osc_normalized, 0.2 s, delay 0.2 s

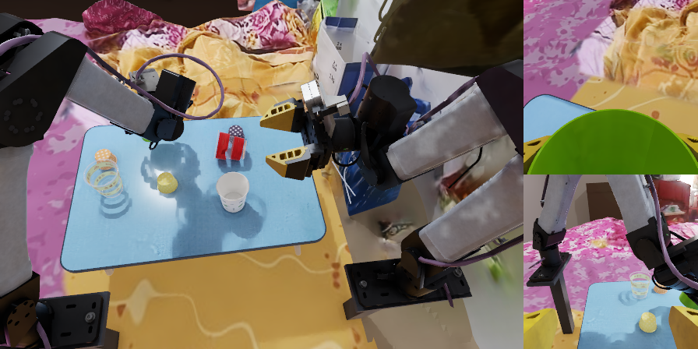R 212 -79 262, 0 100 -1, 100 0 -2, 73. L 453 174 96, 75 41 -52, 40 -91 -15, 74. Camera -101 -4 662, 52 -11 -84, -12 -99 6

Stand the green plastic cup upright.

[0.000, 0.000, 0.000, 0.000, 0.000, 0.000, -0.54, -0.017, 0.031, -0.021, 0.043, -0.133, 0.054, -0.52]
